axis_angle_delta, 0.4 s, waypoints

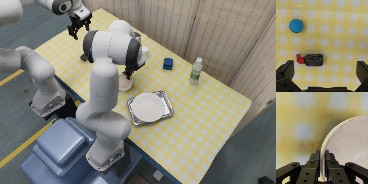R 404 -34 51, -22 -2 -97, -97 -2 22, 5. L 325 251 312, 0 -2 -100, -100 -2 0, 85. Camera -200 -613 1207, 41 34 -85, 64 -77 0

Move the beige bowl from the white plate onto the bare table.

right position: 0.4 0.2 -0.7; rotation: 0.71 -0.43 -0.56 0.9; gripper: 0.0
